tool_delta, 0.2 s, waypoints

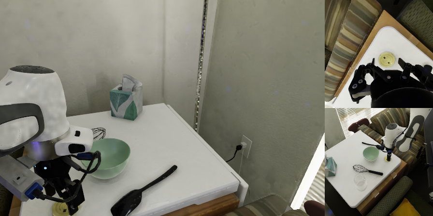R -228 463 365, -1 100 -3, -84 1 54, 86. Camera 492, 2 45 89, 100 -4 0

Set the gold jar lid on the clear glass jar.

R492504522499497501500
